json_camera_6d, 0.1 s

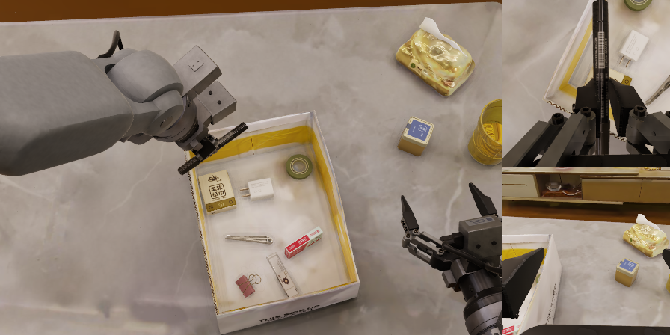R 258 32 873, -19 -76 62, 98 -17 10, 98. L -64 -32 1007, 24 20 95, 65 70 -31, 13. Camera 1064, 0 -40 -92
{"right": {"position": [0.258, 0.032, 0.873], "rotation": [-0.029, -0.623, -0.782, 0.981, -0.168, 0.098], "gripper": 0.098}, "left": {"position": [-0.064, -0.032, 1.007], "rotation": [0.724, -0.689, -0.035, 0.649, 0.697, -0.306], "gripper": 0.013}}

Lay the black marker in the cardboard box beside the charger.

{"right": {"position": [0.258, 0.032, 0.873], "rotation": [-0.029, -0.623, -0.782, 0.981, -0.168, 0.098], "gripper": 0.098}, "left": {"position": [-0.044, -0.025, 1.005], "rotation": [0.779, -0.625, -0.056, 0.578, 0.750, -0.322], "gripper": 0.000}}
